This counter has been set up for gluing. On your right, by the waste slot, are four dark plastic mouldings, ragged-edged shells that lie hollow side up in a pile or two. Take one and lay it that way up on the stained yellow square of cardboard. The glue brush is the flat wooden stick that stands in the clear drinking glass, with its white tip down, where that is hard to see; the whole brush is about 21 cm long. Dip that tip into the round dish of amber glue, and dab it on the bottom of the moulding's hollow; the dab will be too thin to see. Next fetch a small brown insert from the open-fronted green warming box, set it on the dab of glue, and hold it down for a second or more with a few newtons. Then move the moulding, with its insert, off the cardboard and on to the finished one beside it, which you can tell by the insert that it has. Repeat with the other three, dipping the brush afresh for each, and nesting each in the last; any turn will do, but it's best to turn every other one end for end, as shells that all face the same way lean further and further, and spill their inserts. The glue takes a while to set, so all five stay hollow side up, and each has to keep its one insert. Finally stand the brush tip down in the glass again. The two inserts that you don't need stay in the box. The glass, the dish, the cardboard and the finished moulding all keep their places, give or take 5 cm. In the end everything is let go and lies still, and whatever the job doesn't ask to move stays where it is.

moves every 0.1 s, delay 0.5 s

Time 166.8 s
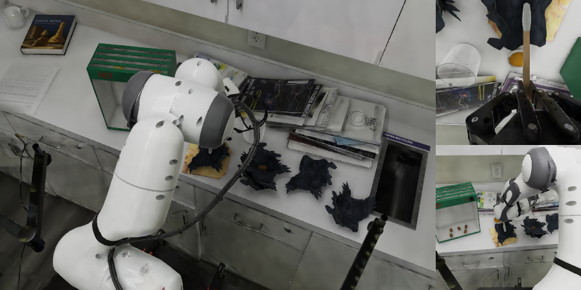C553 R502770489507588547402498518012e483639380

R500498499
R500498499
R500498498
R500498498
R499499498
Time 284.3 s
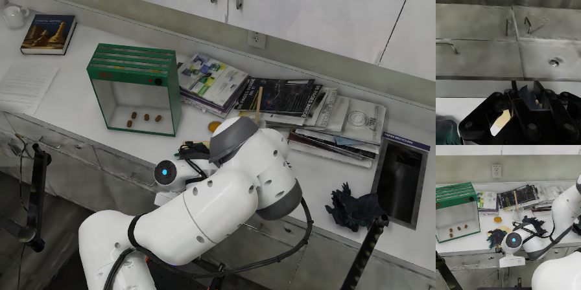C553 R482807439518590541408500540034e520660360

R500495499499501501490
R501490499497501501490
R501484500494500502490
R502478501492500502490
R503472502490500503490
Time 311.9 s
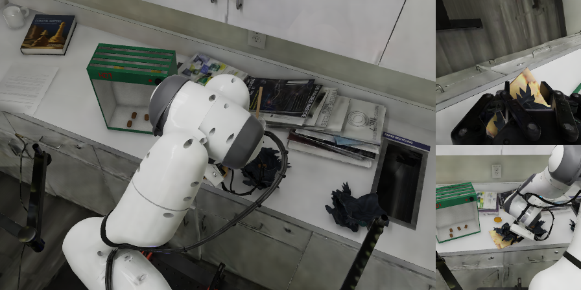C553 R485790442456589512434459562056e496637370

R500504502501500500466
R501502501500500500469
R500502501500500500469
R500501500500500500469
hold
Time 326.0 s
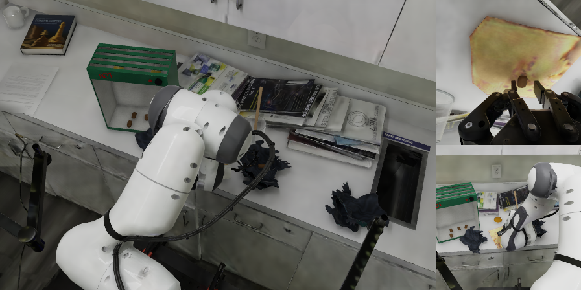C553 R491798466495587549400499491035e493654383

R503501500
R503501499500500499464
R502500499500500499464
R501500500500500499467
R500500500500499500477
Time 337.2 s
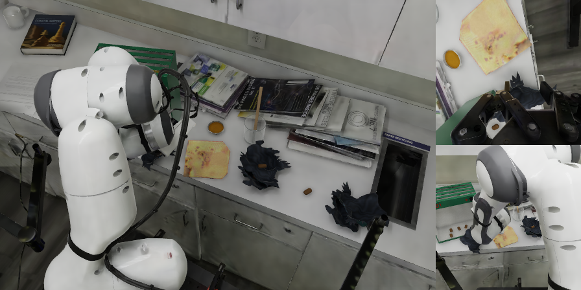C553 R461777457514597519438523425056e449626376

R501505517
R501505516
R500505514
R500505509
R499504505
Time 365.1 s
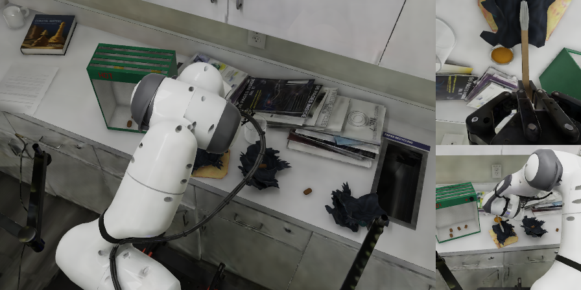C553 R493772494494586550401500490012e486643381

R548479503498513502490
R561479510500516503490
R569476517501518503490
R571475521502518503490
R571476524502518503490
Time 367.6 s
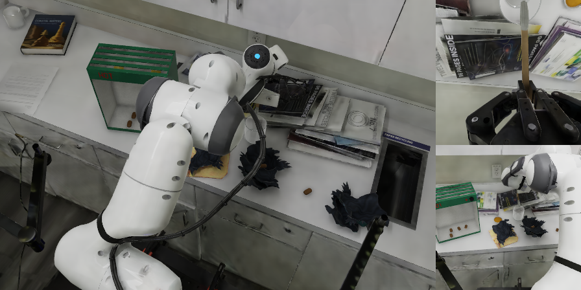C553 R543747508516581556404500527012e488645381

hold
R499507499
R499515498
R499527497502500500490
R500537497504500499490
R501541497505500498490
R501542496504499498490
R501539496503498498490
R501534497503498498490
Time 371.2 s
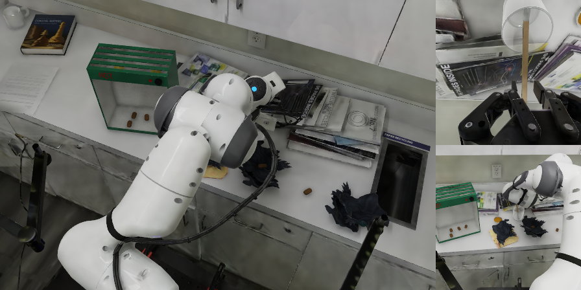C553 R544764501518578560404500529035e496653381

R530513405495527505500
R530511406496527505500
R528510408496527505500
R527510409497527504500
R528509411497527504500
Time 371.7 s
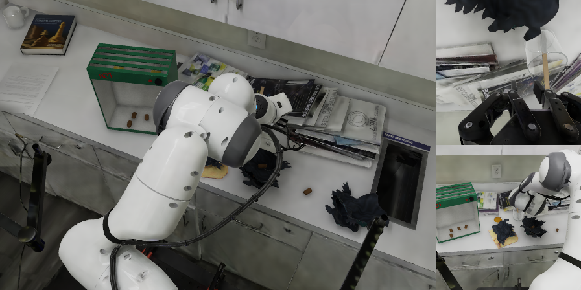C553 R552769477528581552412500547035e497645376

R525510422497525504500
R523510433498523504500
R520514455499517503500
R519520472500512502500
R516522486500508501500
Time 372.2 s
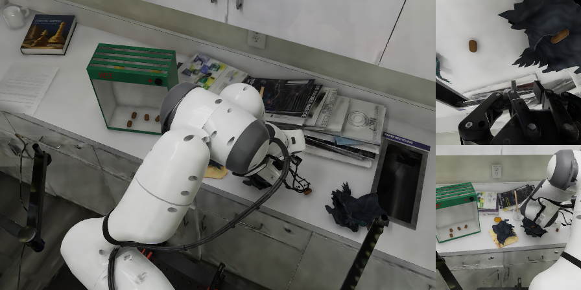C553 R565777445539584537430500572035e500642372

R515522495501506501500
R512515501501505500500
R510508502501504500500
R508502502501504499500
R507499501501504499500
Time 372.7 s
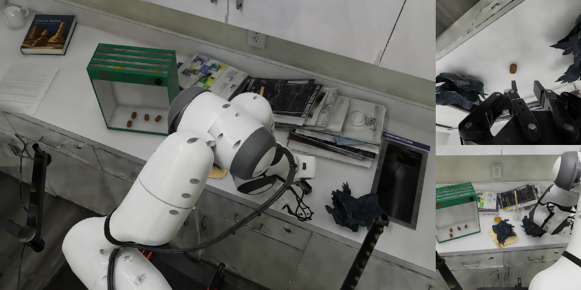C553 R573784425542587526446501584035e503644370

R506498500501504499500
R505498499501503500500
R504499499
R502499499
hold
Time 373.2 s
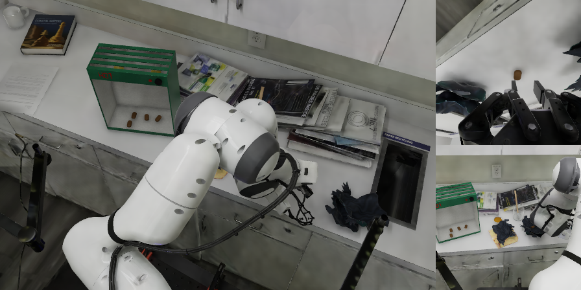C553 R575789425542587525447501585035e506648371

hold
hold
R502507501
R506513502
R509519503
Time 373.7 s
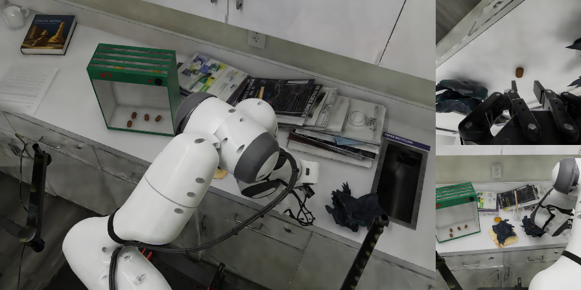C553 R576789425543587525449500586035e505648371

R511523505
R510519505
R509517505
R508514505
R506510504
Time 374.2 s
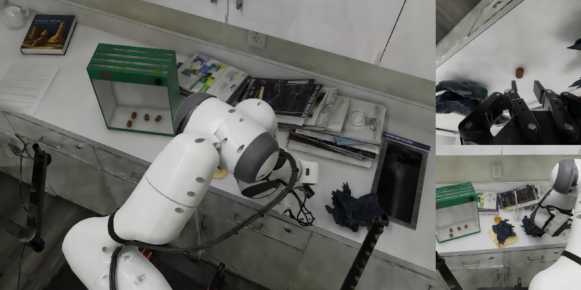C553 R577790425543587525450500586035e506650372

R506509504
R505509504
R505510503
R505511503
R504512503
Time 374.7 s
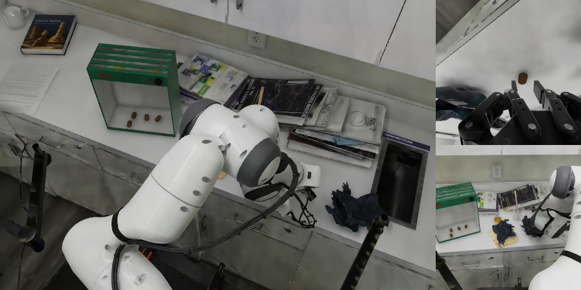C553 R580796426544587525450501587035e507656373

R504510503
R503508502
R502505502
R500503501
R500502501
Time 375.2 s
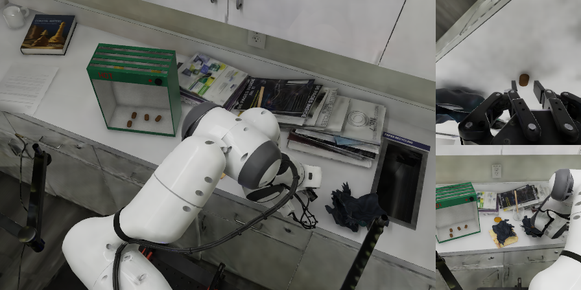C553 R581799427544586525450501587035e508659374

R499502500500499502465
R499502500500499502465
R499502500500499502468
R500501499500499501478
R500501499500500501483
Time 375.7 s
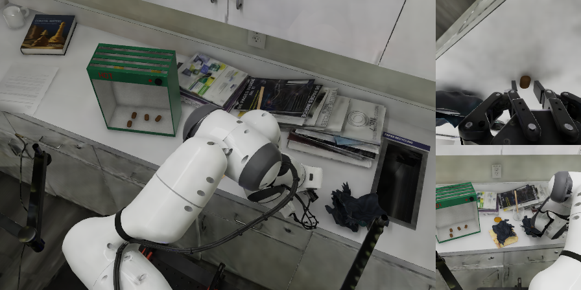C553 R582800427544586525450501587035e509661374

R500501499500500501483
R500501499500500501483
hold
hold
hold
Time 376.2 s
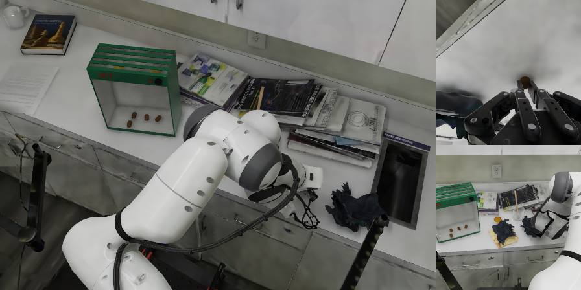C553 R582801428543586525449500586017e509661374

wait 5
R500492499
R500483499
R500470499
R499458499
R493451499
R486448497
R472456500498495501490
R459465503498492501490
R443473509498486501490
R431477514497482501490
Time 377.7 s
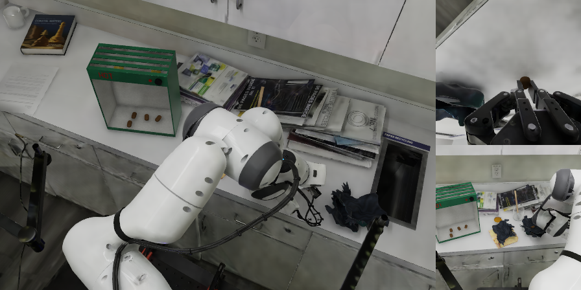C553 R584795429543586526449499586017e508657373

R421476519497478500490
R417473522498476498490
R414473523499474497490
R413474523499474497490
R414477522499474497490
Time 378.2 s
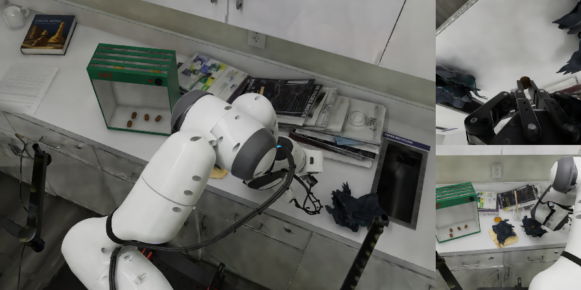C553 R576784434539587530443498582017e503646371

R415479522499474496490
R416482523499474496490
R417485524499474496490
R420488523499474496490
R424490523500475496490
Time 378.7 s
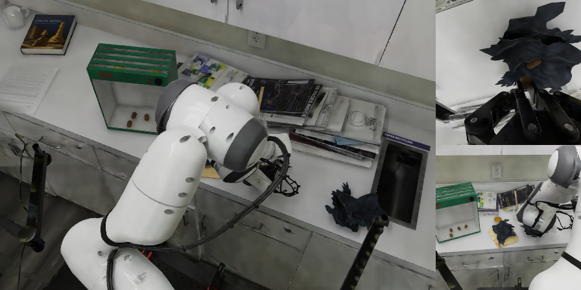C553 R546780447527588539422497562017e497639371

R435494519500477496490
R446498516500479497490
R463510512499485497490
R477521509499491497490
R488525508500495497490
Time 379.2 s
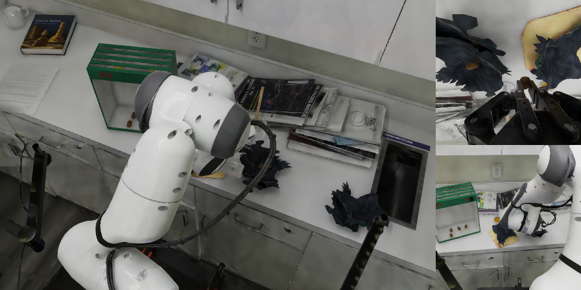C553 R514778459514588544406497535017e489635374

R496526508501496497490
R501517508502497497490
R504509507502498496490
R505502507502498496490
R504497506503498496490
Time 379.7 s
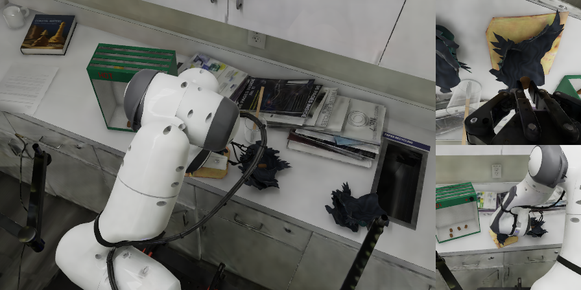C553 R496780464506589545401498517017e485637377

R503496505503498496490
R502497504502498496490
R501498503502498497490
hold
hold
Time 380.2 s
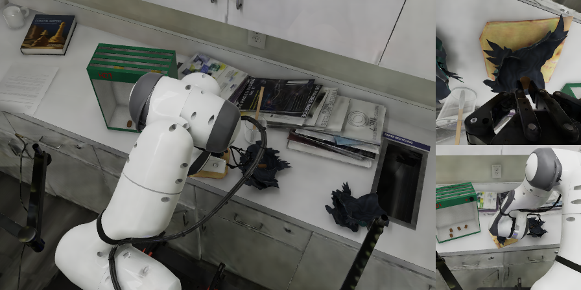C553 R495786465505590544401497516017e486642381

hold
hold
hold
hold
hold
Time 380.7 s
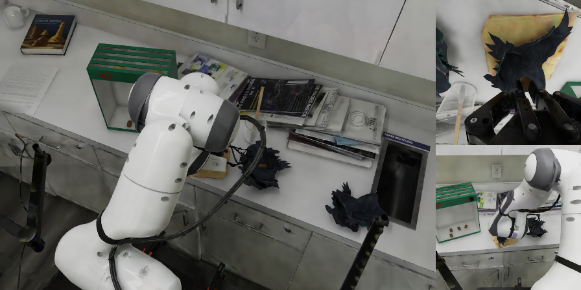C553 R495785467506588546401500513017e486642381

R501506504
R502513508
R503521512
R503526515
R502522513
R501519510
R501517506
R501515503
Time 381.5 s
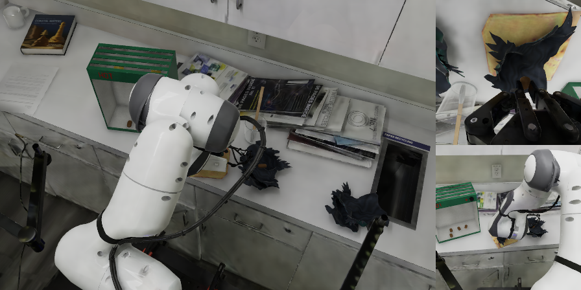C553 R496787467507588547401500514017e486644382

R500515501
R500513499
R499512498
R499508498
R499507498
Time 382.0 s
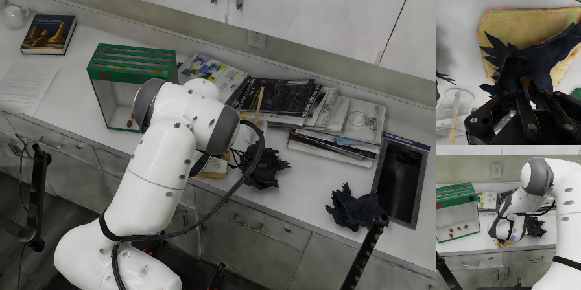C553 R497794470507588546401500514017e486650385

R498508496
R498508496
R497510495
R497512493
R497512493
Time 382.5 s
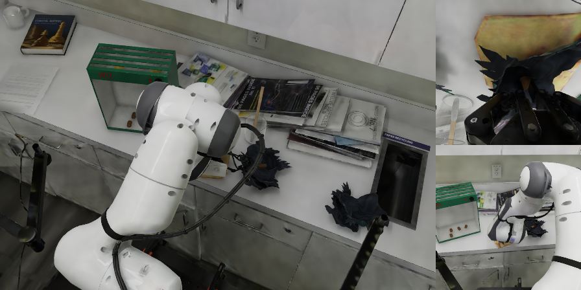C553 R497798470507588547401501514017e487654386

R497511493
R497511493
R497511493
R497511493
R497511493
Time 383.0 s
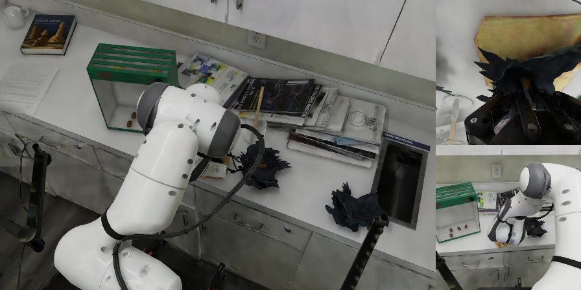C553 R497798470508588548401501515017e487655387

R497510493
R497510493
R497510493
R497510493
R497510493
R497510493
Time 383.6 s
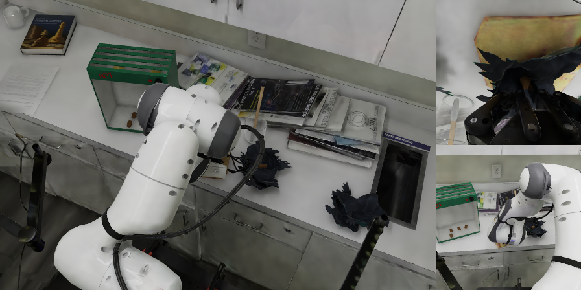C553 R497798469508587548401502514017e487655387

R497510493
R497510493
R497510493
R497510493
R497510493
R497510493
R497510493
R497510493
R497510493
R497510493
R497510493
R497510493
R497506495
R498503496
R499500498
R500498499
R500498499498500501514
R500498499498500501510
R500498499498500501510
R499499498
R498499498497500502500
R498499498497500502500
R498499498
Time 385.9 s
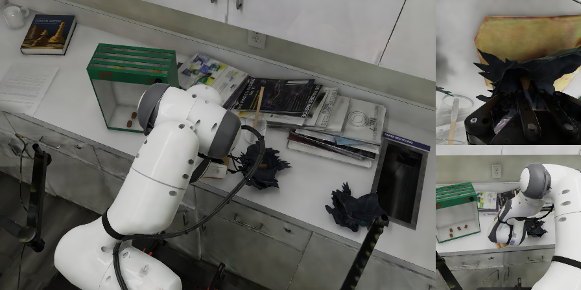C553 R497798470508587548401502514020e487655387

R498499498
R498499497
R498499498
R498499498
R498490496
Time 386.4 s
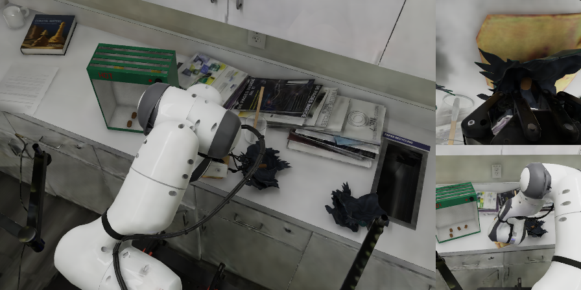C553 R497798470508588547401501514026e487655386

R498481495
R498468492
R499455492
R501454491500499498500
R503456490499498497500
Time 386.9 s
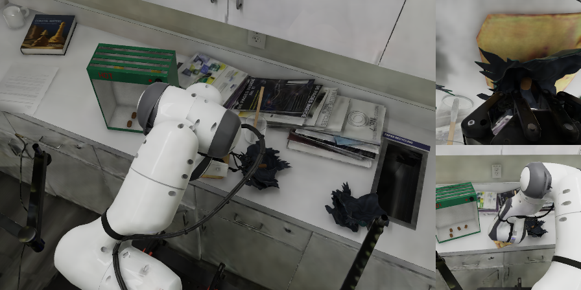C553 R497798470507588546401501513026e487653386

R505462484494492493509
R507466479489486489509
R509467474485480485514
R509465472483476484507
R508465471482474483513
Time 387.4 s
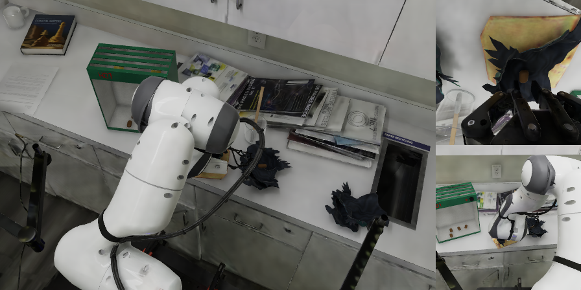C553 R496791467506589544401500512026e485646384

R508467471481472483507
R507475476483473484511
R507483482485475486505
R508497489491482490505
R511509495496487494500
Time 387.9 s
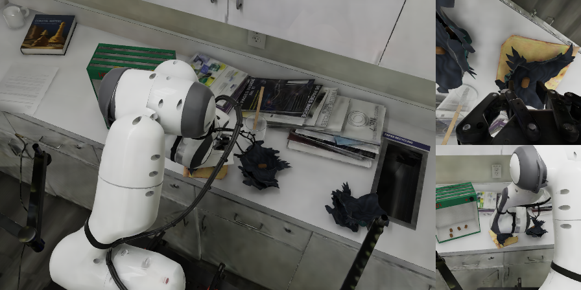C553 R499784457510596527401513492043e472634380

R512515501499491497500
R513519507501493497500
R511514512502494498500
R508508518504494498500
R506503521505494498500
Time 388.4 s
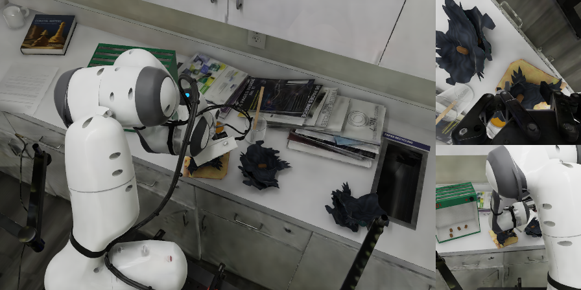C553 R500778446521597509409523464055e456627378

R505501522505494498500
R504500522505494499500
R504500521505494499500
R503501517505495499500
R503502511503497499500
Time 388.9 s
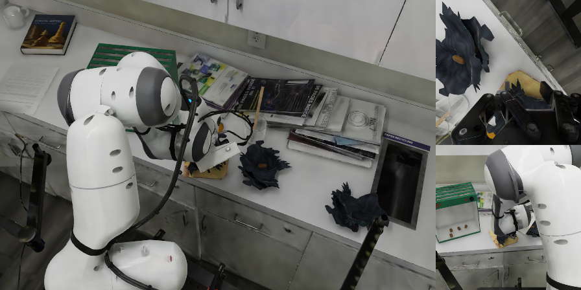C553 R502783442522598505410522461055e456630380

R501502506
R499501503
hold
hold
R500499498
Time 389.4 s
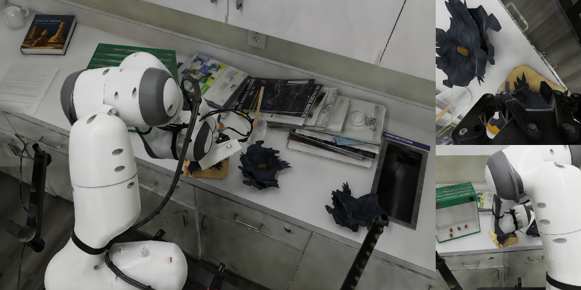C553 R503783446523597509412524458055e457631381

R500499498
R500499498
R500499498
R500499498
R500499498
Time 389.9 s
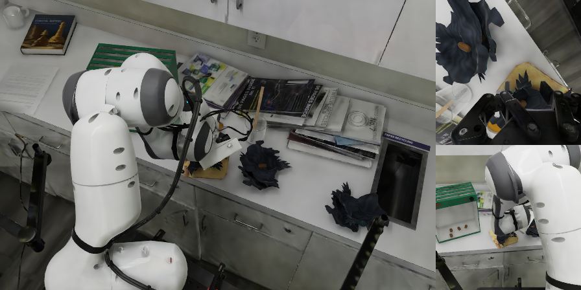C553 R503784448523597510413525458055e458632382

R500499498
R501506498
R502513498500501501500
R503521499
R504526501
R505527504
R505526506
R504523508
R504521508
R502515508
R501510507
R500506506
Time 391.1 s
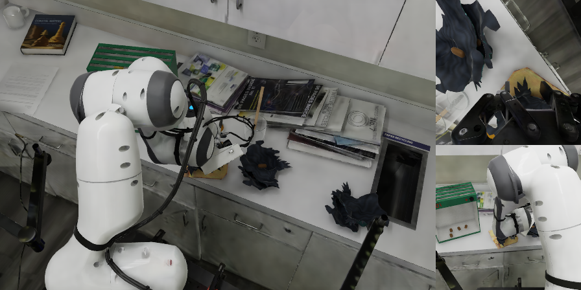C553 R504789446522597510412524458055e460636384

R500504506
R500503505
R500503504
R500503502501500501460
R500502501501500501460
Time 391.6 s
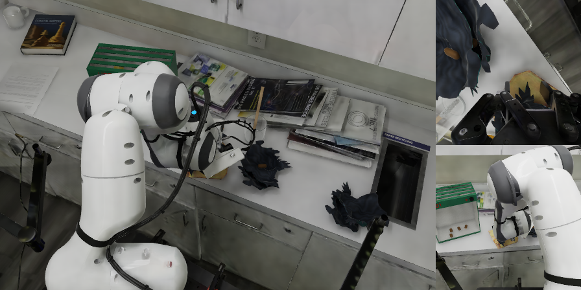C553 R506794446522597510412524458055e461640387

R500501500500500501460
R501500500500500500460
R500499500500500500466
R499500499500500500468
R499500499500500500469
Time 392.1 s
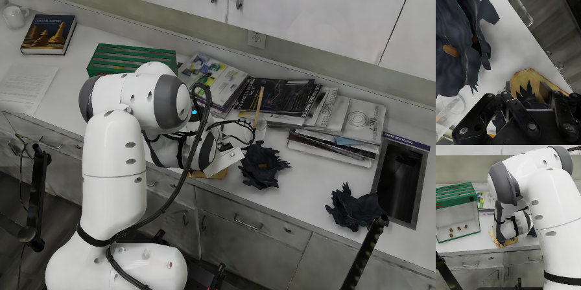C553 R505795448522597510412524458048e461641387

R499500499500500500469
hold
hold
hold
hold
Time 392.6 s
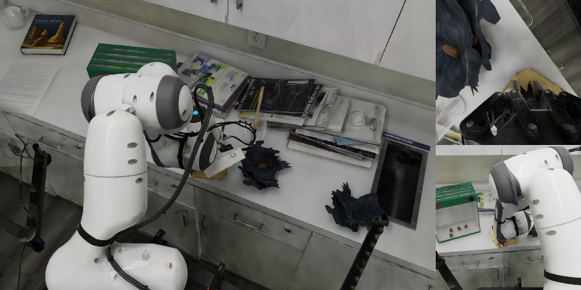C553 R506795448521597511412524459031e462640387

R498492496
R497484493
R497470492
R498455492
R508447492500496500490
R516444491499492500490
R531443488498486500490
R544443486498482500490
R558447486498476501490
R567452487499471501490
R573459488499468501490
R577465491500466500490
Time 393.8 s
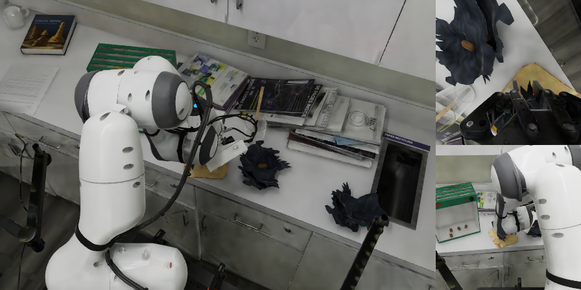C553 R508784449522597514415526455031e464633382

R575477495500467500490
R571488498500467500490
R562505501500470500490
R554520505500472501490
R539534507499480501490
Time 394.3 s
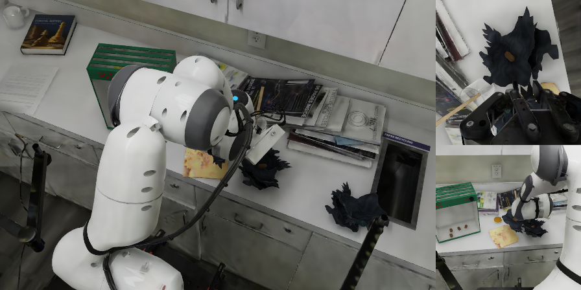C553 R531769446516596521434527430031e482625368

R527541508499487501490
R514538508499493501490
R506531507499496501490
R504518506
R505508504
